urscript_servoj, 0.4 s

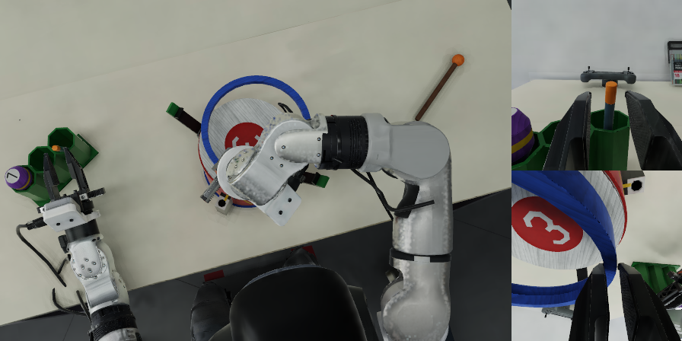R joints -113 -37 75 -1 -12 -50 71, 259 31 186, 30 21 -93, -64 77 -3, 9. L joints -9 29 2 18 -31 -31 -3, 356 279 121, 97 6 25, 6 -100 0, 25. Camera 86 30 932, 21 -5 -98, -24 -97 0
servoj([-1.9637, -0.6521, 1.3075, -0.0239, -0.2124, -0.8642, 1.2359]) # right
rq_move(227) # right
servoj([-0.1607, 0.4983, 0.0324, 0.3145, -0.5330, -0.5438, -0.0550]) # left
rq_move(178) # left

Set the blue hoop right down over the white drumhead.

servoj([-1.9679, -0.6045, 1.3320, 0.0038, -0.2489, -0.8532, 1.1740]) # right
rq_move(255) # right
rq_move(174) # left
